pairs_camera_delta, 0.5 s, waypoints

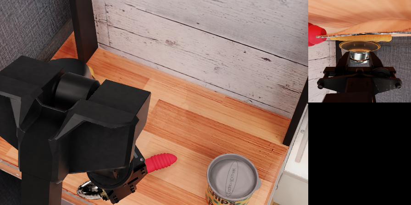R -111 13 690, -39 -53 75, -91 35 -23, 37. Camera 620, 0 -57 -82

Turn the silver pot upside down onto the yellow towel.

position x=+2 y=+12 z=+9 rotation rx=-4.8 ry=+1.7 rz=-0.9 grip=+19
